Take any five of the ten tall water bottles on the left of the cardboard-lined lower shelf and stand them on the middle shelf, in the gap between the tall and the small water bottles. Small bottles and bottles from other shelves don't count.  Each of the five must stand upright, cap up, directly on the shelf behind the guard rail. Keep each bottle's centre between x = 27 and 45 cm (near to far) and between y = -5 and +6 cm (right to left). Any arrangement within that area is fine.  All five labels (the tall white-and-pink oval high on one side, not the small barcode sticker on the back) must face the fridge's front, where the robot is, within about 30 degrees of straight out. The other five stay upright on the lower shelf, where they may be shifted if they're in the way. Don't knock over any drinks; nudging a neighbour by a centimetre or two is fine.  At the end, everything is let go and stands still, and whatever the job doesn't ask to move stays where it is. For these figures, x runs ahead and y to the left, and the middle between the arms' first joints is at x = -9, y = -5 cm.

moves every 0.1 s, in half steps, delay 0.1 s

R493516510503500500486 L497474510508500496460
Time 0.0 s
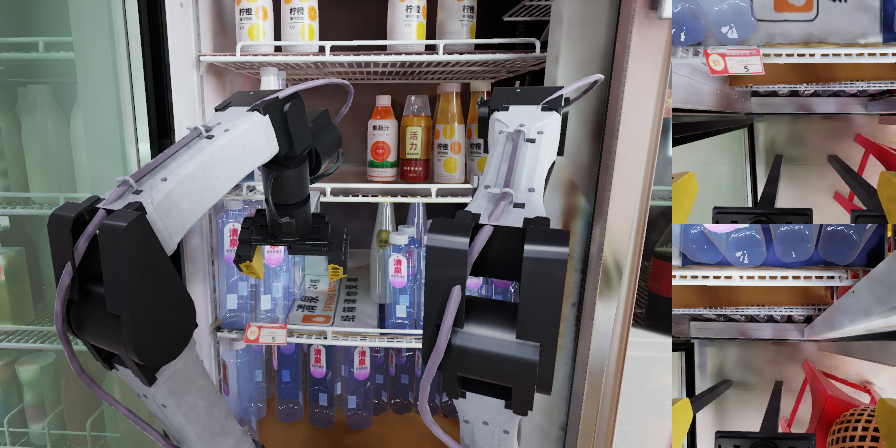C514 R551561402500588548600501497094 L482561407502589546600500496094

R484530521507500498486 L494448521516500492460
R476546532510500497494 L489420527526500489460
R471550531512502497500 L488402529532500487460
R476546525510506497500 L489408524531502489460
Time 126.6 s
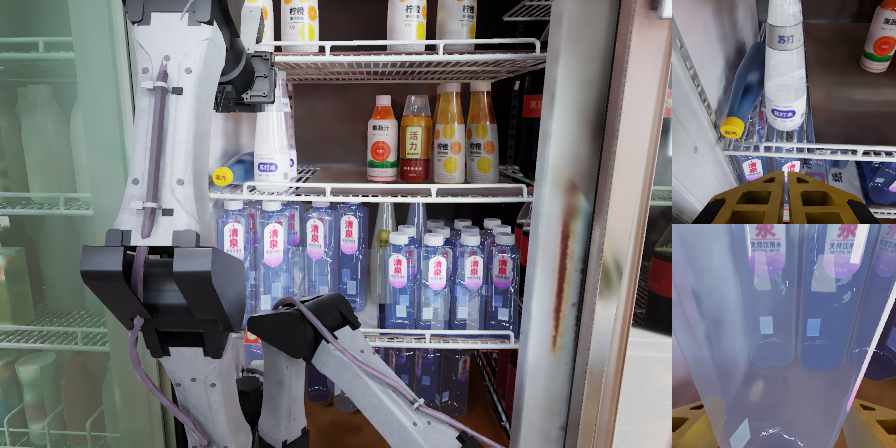C514 R458646463491516598600499509059 L467502411503534594600499497000

R498504499498500496522
R500500480500500497517
R503496460
R503492450
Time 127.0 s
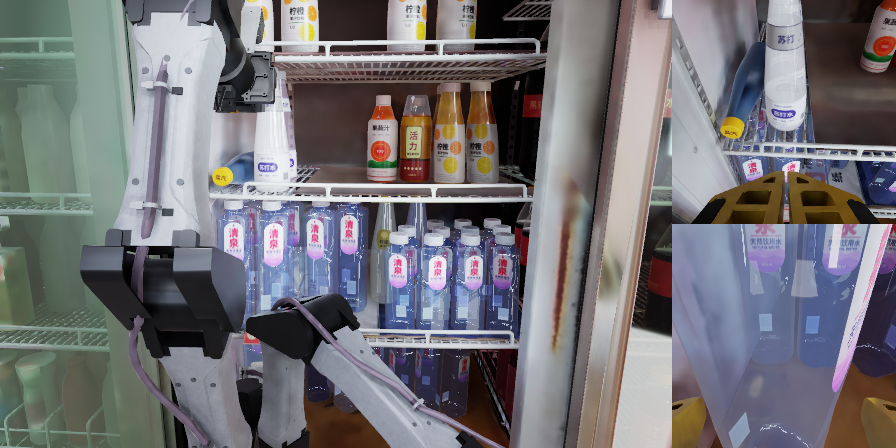C514 R459647460491517598600498509080 L467502411503534594600499497000

R501480453500498500500
R501468468500492503500
R500456483502486507500
R498450496502476507500
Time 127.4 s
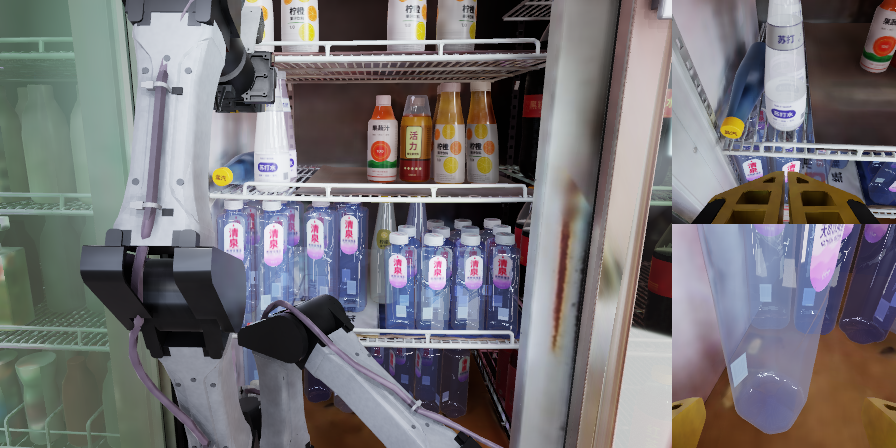C514 R461649451489520597599495512080 L467502411503534594600499497000

R493456502501466506500
R493464510499456504500
R498466519499448502500
R497468520500442500500
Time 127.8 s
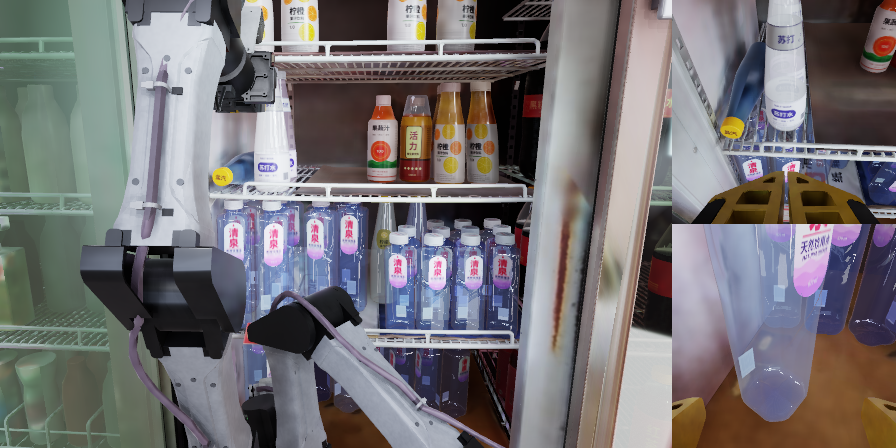C514 R464648450474522594596498527080 L467502411503534594600499497000

R492466517500438500500
R489466512502434501500
R488464509503432502500
R489464504508434503500
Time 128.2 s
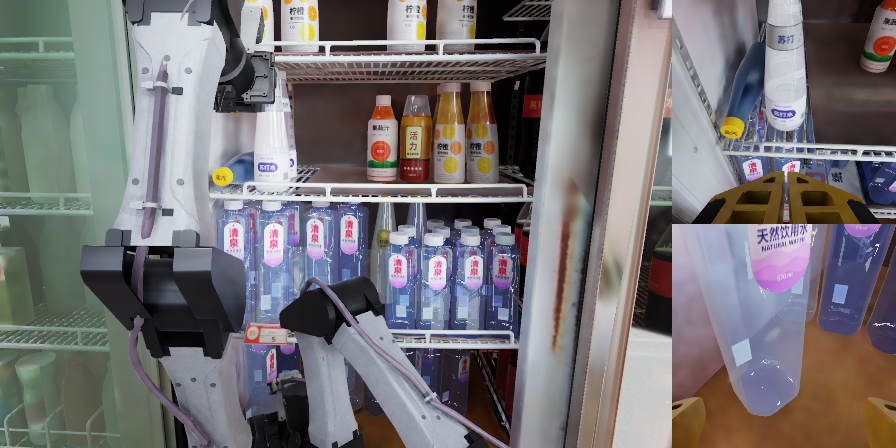C514 R469649452453527584587500549080 L467502411503534594600499497000

R487464498509440504500
R485464494509446504500
R489468492508452503500
R495468494509456502500
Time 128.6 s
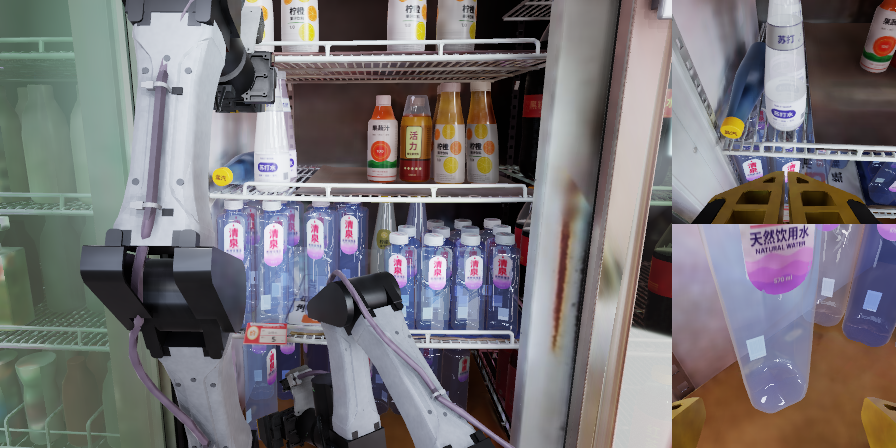C514 R470649452435526571574503567080 L467502411503534594600499497000

R495470496509464502500
R497468498510468503500
R496468499510472503500
R498468503510478503500
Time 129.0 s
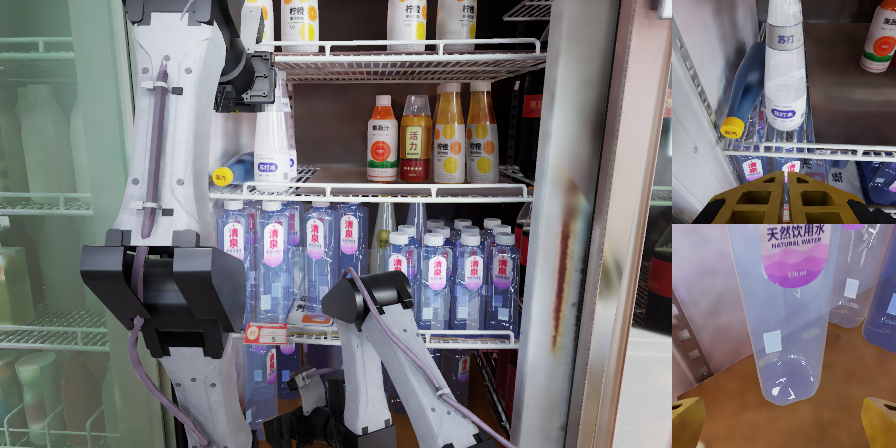C514 R471649451426525562565504576080 L467502411503534594600499497000

R495470506509484502500
R494470508509488502500
R494468511509492502500
R498468513510494503500
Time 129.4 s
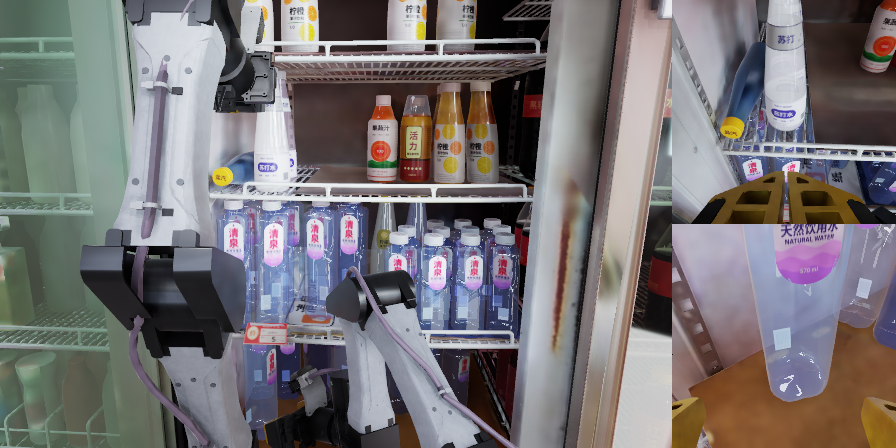C514 R470649450423525559562504578080 L467502411503534594600499497000

R496468515510494503500
R498468513510494503500
R498468513512494501500
R496468515510494503500
R496468515510494503500
R496468515510494503500
R498468513510494503500
R498468513510494503500
R496468515510496503500
R498468516509496502500
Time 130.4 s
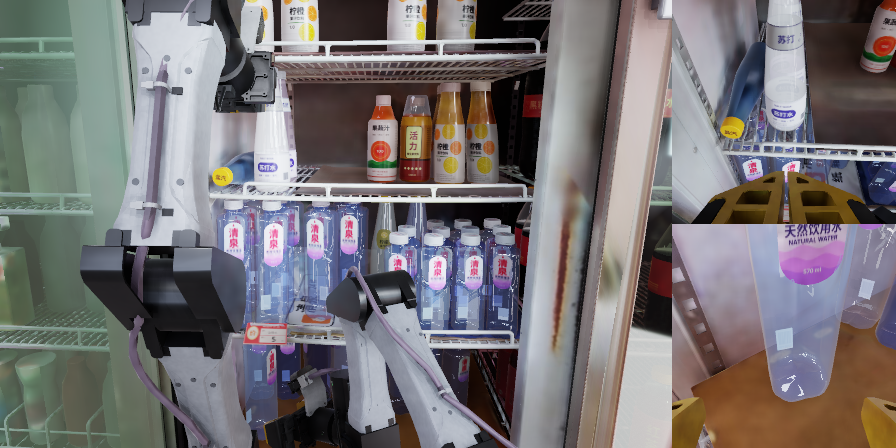C514 R470649450423525558561504579080 L467502411503534594600499497000

R498468516509496502500
R498468516510496503500
R498470516510496503500
R498472516509496502500
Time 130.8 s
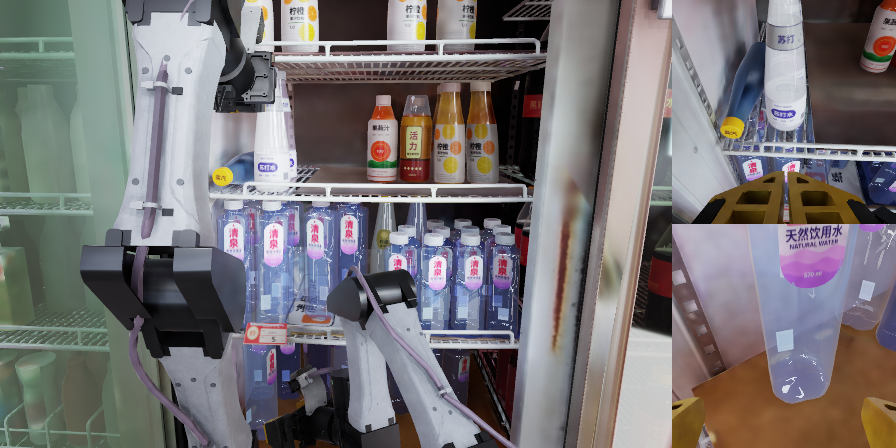C514 R470648450422525558561504579080 L467502411503534594600499497000

R498472516509498502500
R499472514509498502500
R499472514509498502500
R498472516509498502500
R498472516509498502500
R499472514509498502500
R485472529512498504506
R475470544514498505506
R461474551512498507500
R460490543508498506500
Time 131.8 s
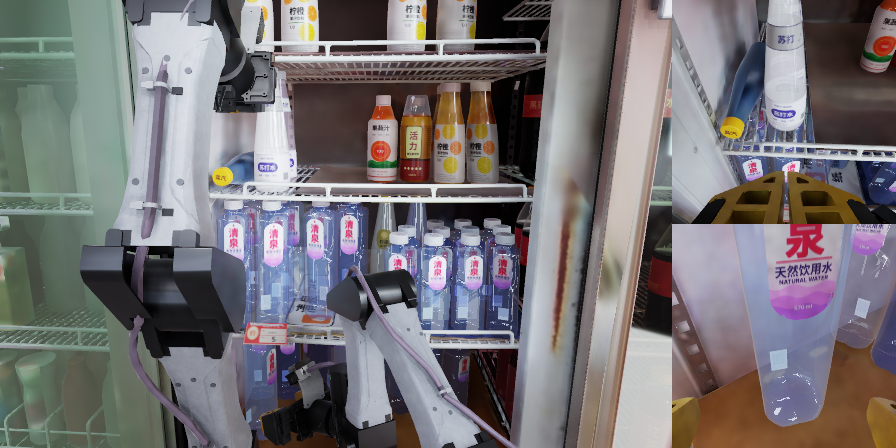C514 R467644456422519559561501580086 L467502411503534594600499497000

R465502529
R467514517
R471512518
R473508519
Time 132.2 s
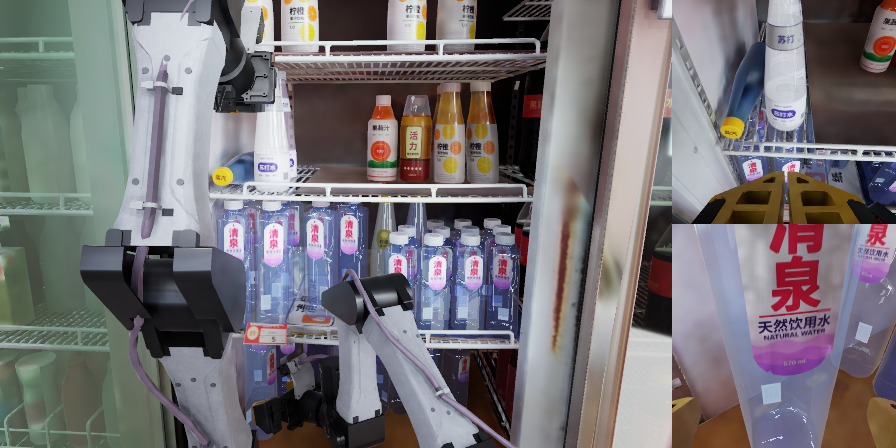C514 R462644460421517558559500581086 L467502411503534594600499497000

R477506518
R480508513
R482510511
R480510513
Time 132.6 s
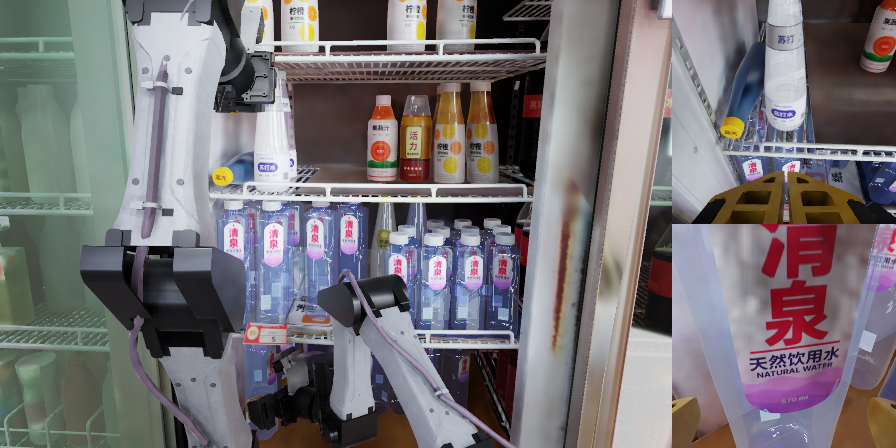C514 R460643462421516559559500580086 L467502411503534594600499497000

R480510513
R483508512
R488510509
R492510504
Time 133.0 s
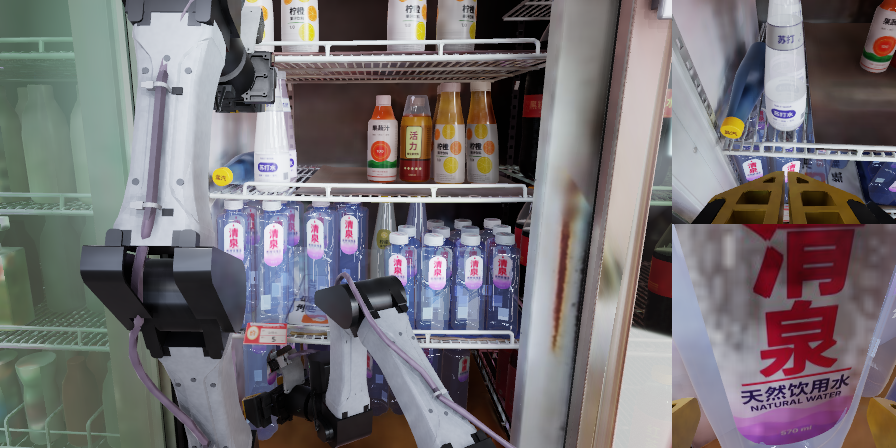C514 R458643463421516559559500580086 L467502411503534594600499497000

R493512502
R493510502
R493510502
R493510502
R493510502
R493510502
R494508501
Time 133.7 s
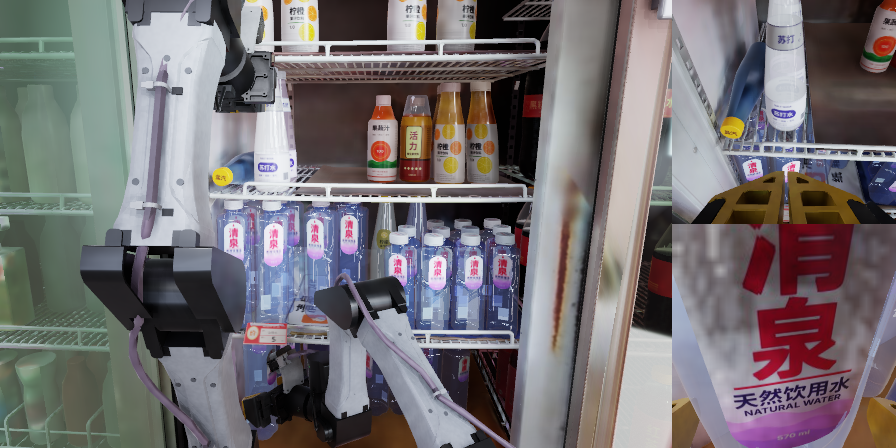C514 R458644464421517559560500580086 L467502411503534594600499497000

R497504500
hold
hold
hold
R500500500500500500460
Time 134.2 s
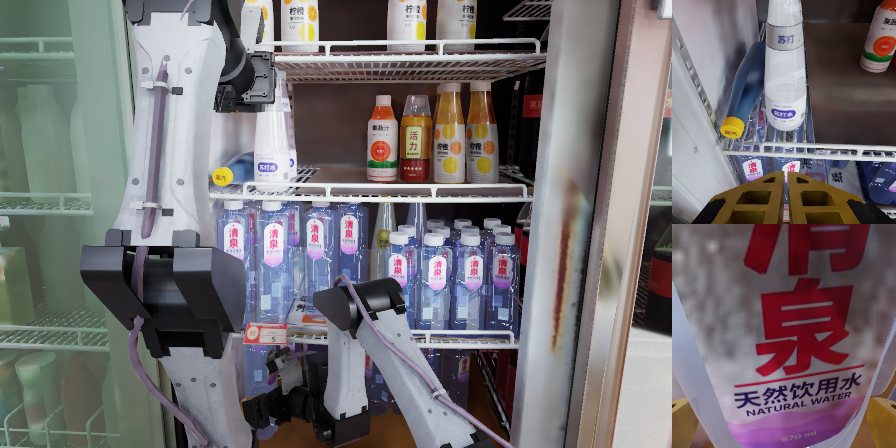C514 R457645464421517559560501580086 L467502411503534594600499497000

R500500500500500500460
R495482506504500505467
R493464510507498508475
R489444514510496510475
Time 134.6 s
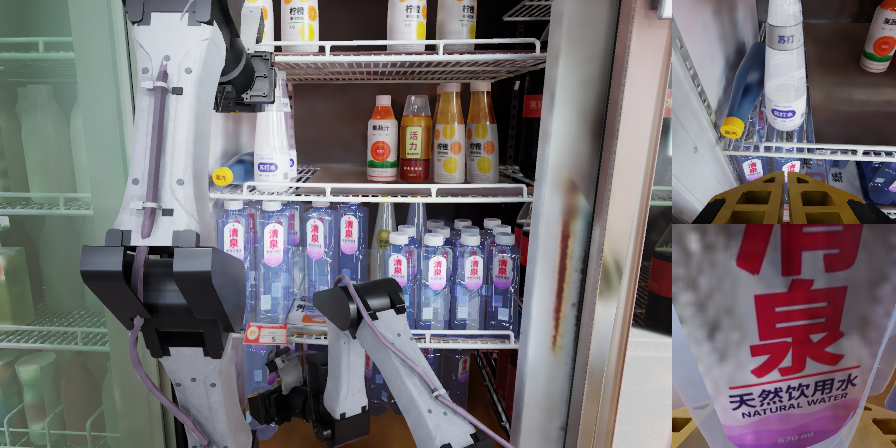C514 R457645464421517559560501580056 L467502411503534594600499497000

R488424519516496512475
R488414513520498510490
R487404510524500508490
R490404497529506502490
R489404484532510497490
R495406474537512491490
R497406470541514486490
